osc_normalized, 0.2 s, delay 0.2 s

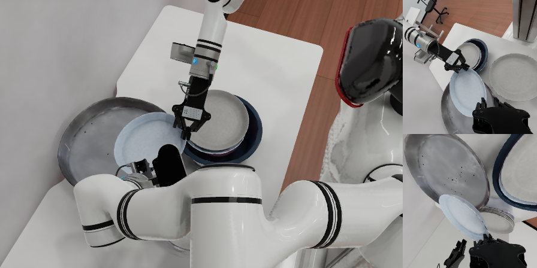R 376 40 230, -3 80 -59, -84 -34 -42, 3. L 404 172 250, 13 -54 -83, -55 66 -51, 25. Camera 183 471 1023, 17 -49 -86, -94 -34 0

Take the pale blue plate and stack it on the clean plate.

[-0.002, 0.001, 0.000, 0.000, 0.000, 0.000, 1.00, 0.013, -0.029, -0.032, 0.002, -0.002, -0.003, 0.15]
